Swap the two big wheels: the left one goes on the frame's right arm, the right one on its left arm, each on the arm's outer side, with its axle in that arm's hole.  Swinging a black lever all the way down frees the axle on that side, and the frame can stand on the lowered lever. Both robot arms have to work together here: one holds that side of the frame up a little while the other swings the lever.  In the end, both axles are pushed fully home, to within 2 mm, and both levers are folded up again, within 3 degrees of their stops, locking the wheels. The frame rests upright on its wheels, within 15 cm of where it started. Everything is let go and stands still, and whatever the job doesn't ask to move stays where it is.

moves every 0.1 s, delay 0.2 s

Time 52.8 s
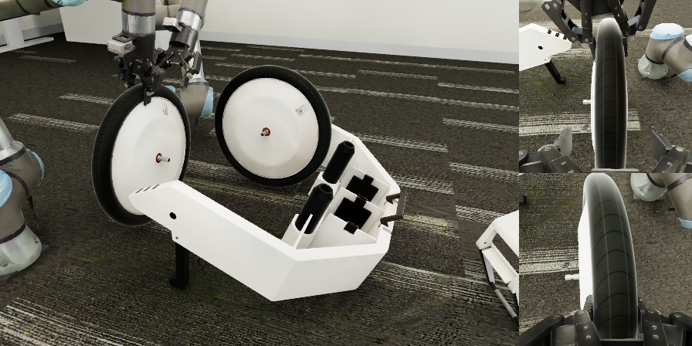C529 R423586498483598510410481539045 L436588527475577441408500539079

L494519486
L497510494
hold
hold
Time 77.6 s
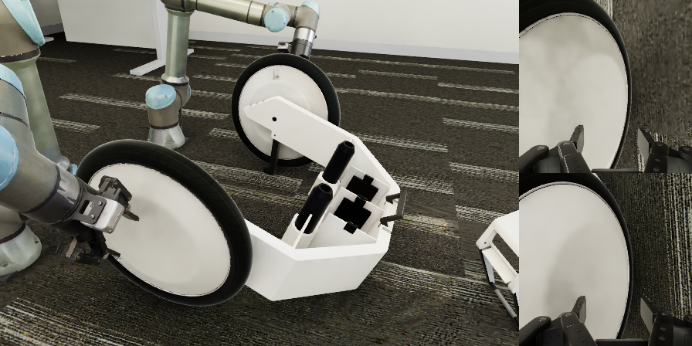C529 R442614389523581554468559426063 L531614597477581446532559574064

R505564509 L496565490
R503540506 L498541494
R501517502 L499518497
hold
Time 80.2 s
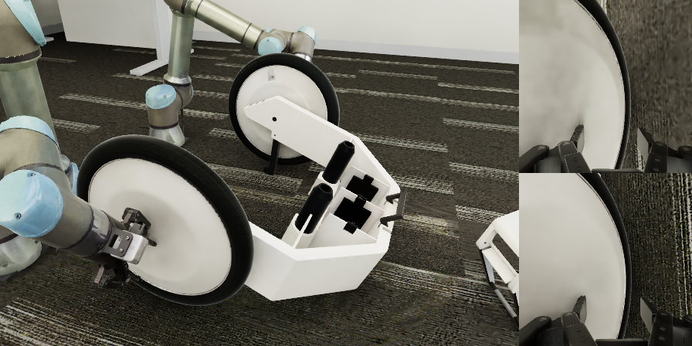C529 R445632397523581554468559426063 L528632590477581446532559574063

R501494502 L500493498
R501493502 L500492498
R502493502 L500492498
R502493503 L500493497
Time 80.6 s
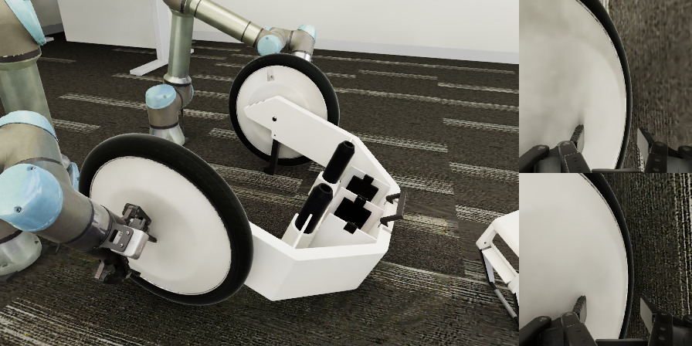C529 R445630397523581554468559426063 L527630589477581446532559574063

R502494503 L499493497
R501495502 L500495497
R501497502 L500495497
R501497502 L500496497
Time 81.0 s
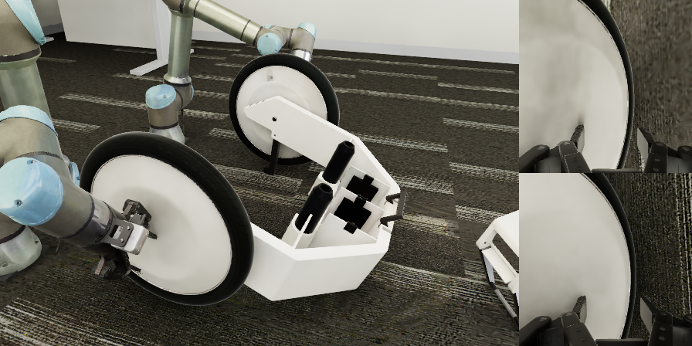C529 R445628398523581554468558426063 L527628589477581446532558575063

R502498502 L500497497
R502498502 L500497497
R502498502 L500497497
R502498502 L500497497
R501498502 L500497497
R501498502 L500497497
R502498502 L500497497
R502498502 L500497497
R502498502 L500497497
R501498502 L500497497
R501498501 L501497498
R501498500 L501497499
R500497499 L501496500
R500498498 L501497501
R499498498 L502497502
R500499497 L502498502
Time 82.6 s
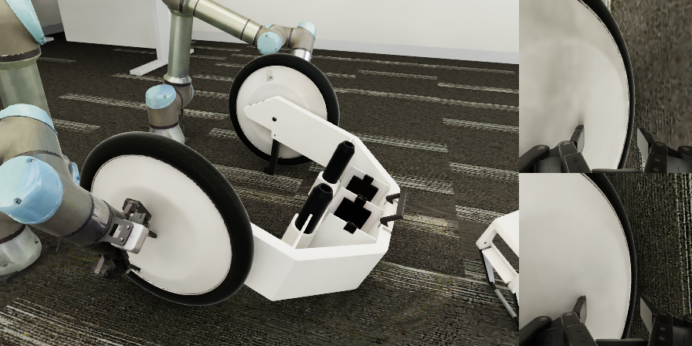C529 R445628398523581554468559426063 L527628589477581446532559575063

R499499497 L502499503
R499499496 L502500503
R498500497 L502500503
R499500497 L502500502
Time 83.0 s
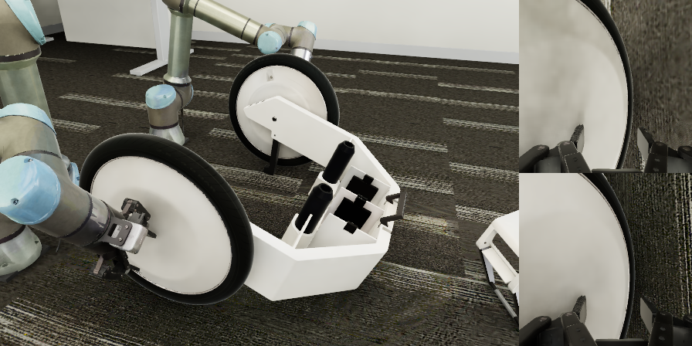C529 R445627397523581554468559426063 L528627589477581446532559574063

hold
hold
hold
hold
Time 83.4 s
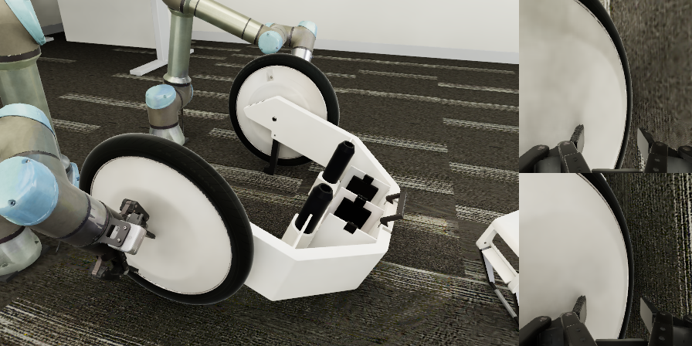C529 R445627396523581554468559426063 L528627590477581446532559574063

R498477494500500500460 L502475506500500500460
R496453490500500500460 L504449511500500500460
R494435487500500500460 L506429515500500500460
R494435488500500500460 L505429514500500500460
R496435492497500501469 L502429507503500498467
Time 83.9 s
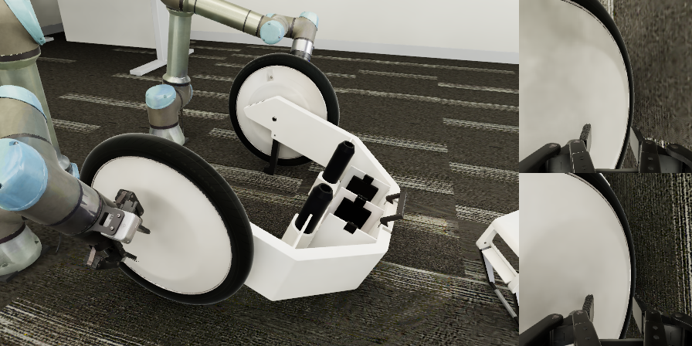C529 R444617394523581554468559426039 L529616592477581446532559574040

R498434497495500502476 L499429501506500497477
R503436509490500504490 L494432487512500494487
R507439517487500505500 L490435478516500493500
R511442527483499507500 L485438468519500491500
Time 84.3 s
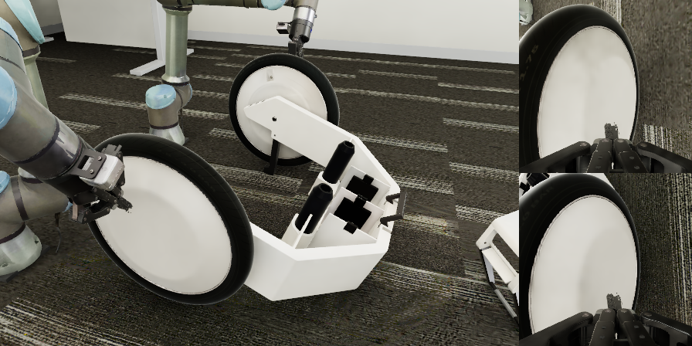C529 R443594391522583551467555424000 L530591595478584450533554577000

R512444530482499508500 L484440466520500491500
R515451535481494509500 L474452461518499488500
R516457537480490510500 L465462457516498486500
R516473537482482512500 L453486457509497484500
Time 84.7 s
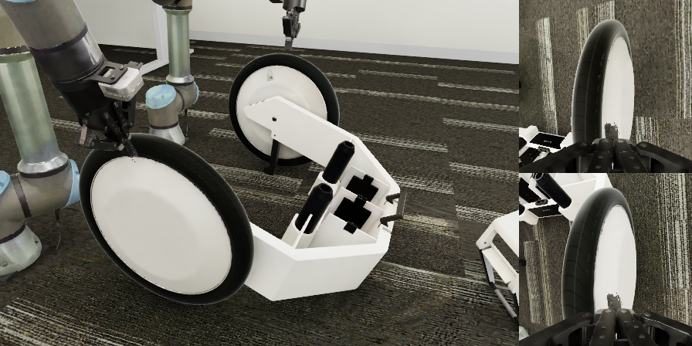C529 R447573400513594533464535414000 L525569584488595471538531587000

R516484535483478514500 L449502458505496484500
R515500532487474514500 L445519462501496484500
R514506530488472514500 L445521462500496484500
R512514527491471514500 L446524464499497484500
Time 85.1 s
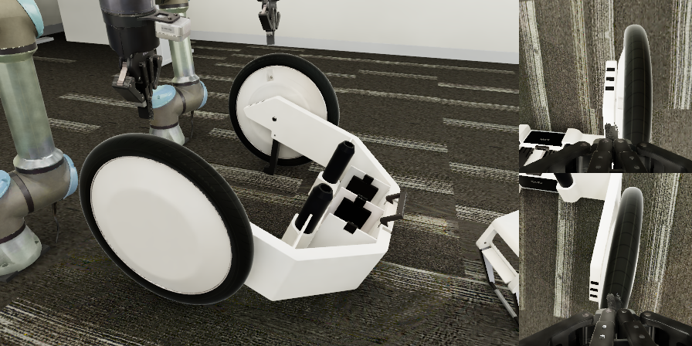C529 R452563413493599512481510402000 L509565568508598483538513592000

R513515526491471514500 L445524463498497484500
R513516525492471514500 L446525463498497484500
R513516526491471514500 L446525462498497485500
R513517526491471514500 L449525460497499485500
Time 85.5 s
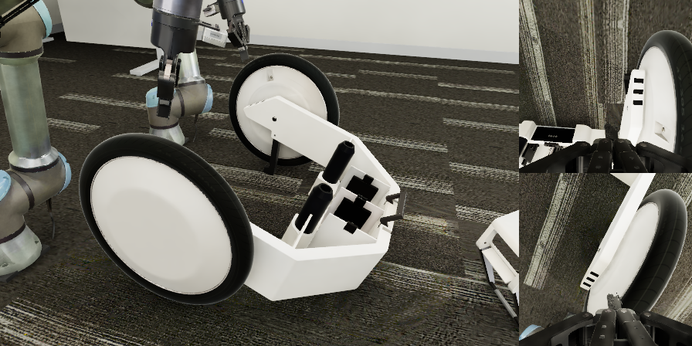C529 R457568423475597493517498401000 L489574555528594483536506593000

R513517526491471514500 L452525457496501485500
R513518525492471514500 L456527453494504485500
R513519525492471515500 L459527450493506486500
R513524524491472515500 L464528447492510487500
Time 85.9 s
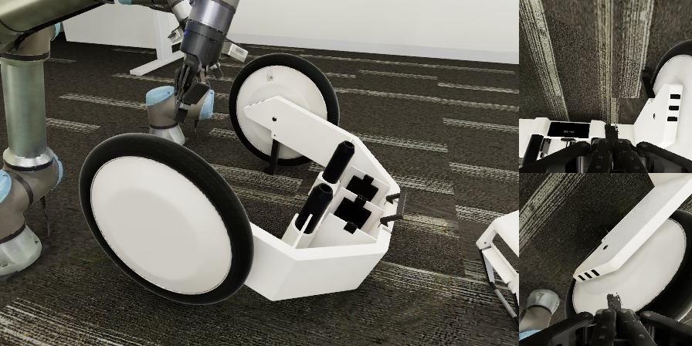C529 R462574432465589471552493415000 L471583540546587480536503593000

R513528524490473516500 L467528444491512488500
R511538521489477517500 L471530442490515488500
R510546518488480517500 L473530440490516489500
R505556510488490516500 L475530440490517488500
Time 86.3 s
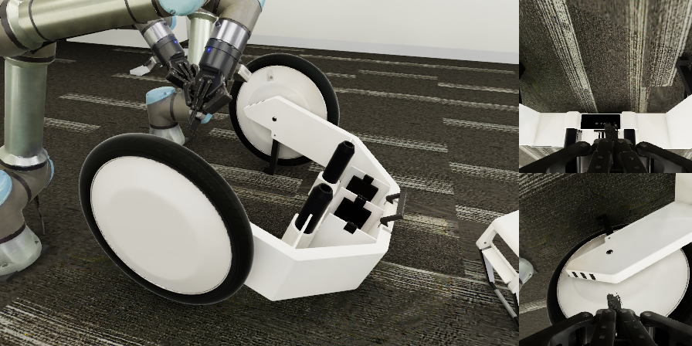C529 R466583440462577449579498438000 L458593520556575465548505588000

R503561505488496514500 L475530440490517489500
R498564498488505511500 L475530441490517488500
R497565495488508509500 L475530440490517489500
R495565492488512508500 L475530440490518488500
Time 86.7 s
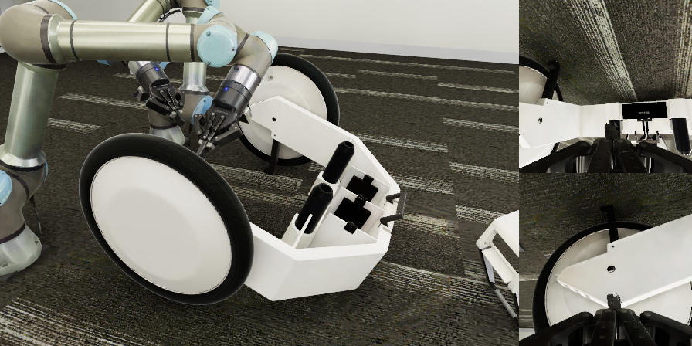C529 R468602443456560434585506448000 L448604498556561444566508574000

R495565491488512508500 L475531440490518489500
R495564491489511508500 L476531440490517488500
R496564490489511507500 L479531439489515489500
R500564487492509506500 L490533440489511490500
